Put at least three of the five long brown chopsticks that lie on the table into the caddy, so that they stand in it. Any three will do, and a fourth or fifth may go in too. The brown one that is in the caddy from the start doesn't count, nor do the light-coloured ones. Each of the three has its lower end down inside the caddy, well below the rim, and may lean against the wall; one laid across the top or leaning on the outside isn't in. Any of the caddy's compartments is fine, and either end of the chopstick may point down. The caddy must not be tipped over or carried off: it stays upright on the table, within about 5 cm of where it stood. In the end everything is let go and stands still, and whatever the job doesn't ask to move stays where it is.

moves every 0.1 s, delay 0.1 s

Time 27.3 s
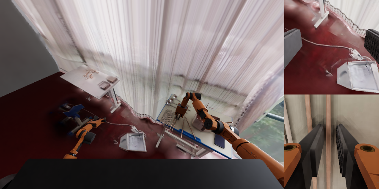C545 R589723382500600500585500447011e590619308 L401708376499567574600500501072e397655237 E500545

R500500500500500499493
hold
hold
hold
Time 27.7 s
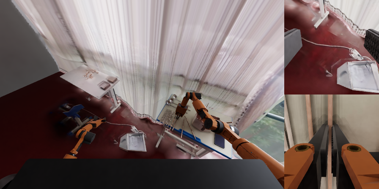C545 R590722382501600500585500447003e590619307 L401708376499567574600500501072e397655237 E500545

R500489500502500499497
R500476500503500498497
R502465499507499496497
R505457499511499493497
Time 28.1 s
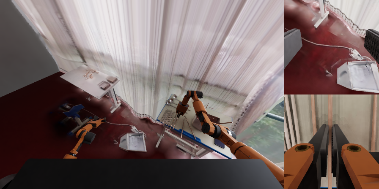C545 R591714384503600506585500447003e587624302 L401708376499567574600500502072e397655237 E500545

R505458496513499492497
R507461496514498492497
R509461497514498491497
R509460498514499491497
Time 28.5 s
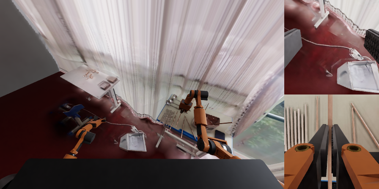C545 R594695384515595526586501449003e580637288 L401708376499567574600500501072e397655237 E500545

R508459498514499492497
R509459498515498492497
R510460498515498491497
R510459498515498491497
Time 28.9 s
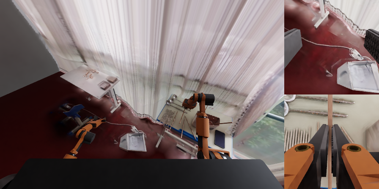C545 R597676382525585547587501451003e579644276 L401708376499567575600500501072e397655237 E500545

R512461498515498492497
R516463497515499492497
R520467497514498492497
R523470496515498492497
